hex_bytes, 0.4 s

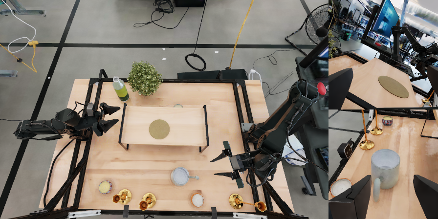R 209 743 73, -88 44 -17, -20 -2 98, 45. L -213 695 294, 97 -15 20, 11 -47 -88, 80. Camera 928, 0 91 42, 100 0 0

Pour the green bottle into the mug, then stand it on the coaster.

85F80A7D77FF8087F66BD800800800800800800000
